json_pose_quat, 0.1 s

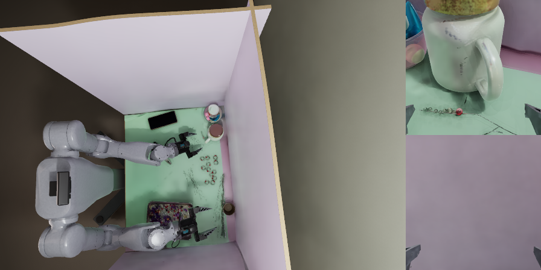R 556 -185 304, 94 17 -28, 17 -99 -2, 82. L 504 189 57, 79 31 -53, 36 -93 0, 83. Camera 536 47 1418, 0 13 -99, 100 -5 -1
{"right": {"position": [0.556, -0.185, 0.304], "rotation": [0.059, -0.799, -0.061, -0.595], "gripper": 0.082}, "left": {"position": [0.504, 0.189, 0.057], "rotation": [0.088, -0.858, -0.162, -0.479], "gripper": 0.083}}

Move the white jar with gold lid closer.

{"left": {"position": [0.506, 0.190, 0.056], "rotation": [0.089, -0.858, -0.165, -0.477]}}
